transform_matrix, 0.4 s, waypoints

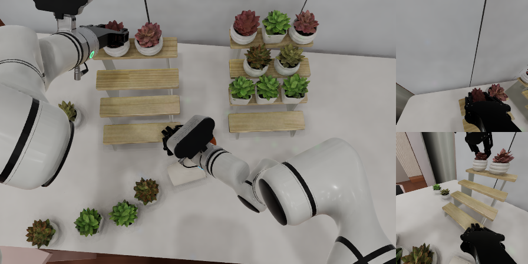R 432 55 56, 55 55 -63, 71 -70 0, 7. L 595 165 242, 69 -15 -71, -21 -98 0, 43. Camera 150 -3 850, 34 -2 -94, -1 -100 2
right matrix: 0.446 0.710 0.545 0.432 0.448 -0.704 0.551 0.055 0.775 -0.001 -0.632 0.056; gripper: 0.007
left matrix: 0.692 -0.208 0.691 0.595 -0.148 -0.978 -0.146 0.165 0.706 -0.001 -0.708 0.242; gripper: 0.043

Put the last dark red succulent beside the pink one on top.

right matrix: 0.461 0.709 0.534 0.426 0.461 -0.705 0.538 0.051 0.758 -0.002 -0.652 0.049
left matrix: 0.691 -0.207 0.693 0.596 -0.146 -0.978 -0.147 0.165 0.708 0.001 -0.706 0.242; gripper: 0.064
